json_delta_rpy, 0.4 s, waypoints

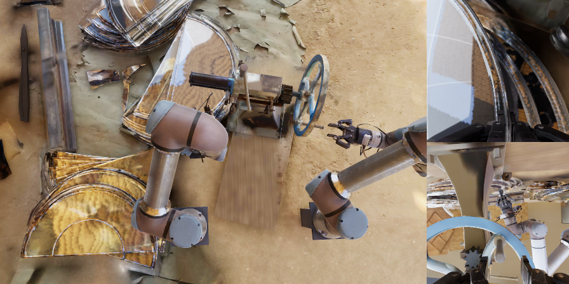R 397 -349 285, 24 97 2, -97 24 7, 44. L 519 259 90, 24 -5 -97, -94 -24 -22, 8. Camera 105 221 1608, 19 -3 -98, -4 -100 2

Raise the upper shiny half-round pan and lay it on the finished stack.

{"right": {"position": {"x": 16.3, "y": 49.9, "z": -3.9}, "rotation": {"roll": -0.4, "pitch": -1.7, "yaw": -0.3}, "grip": 0.29}, "left": {"position": {"x": -30.8, "y": 2.7, "z": 10.1}, "rotation": {"roll": 0.0, "pitch": -0.4, "yaw": 0.0}, "grip": 0.00}}
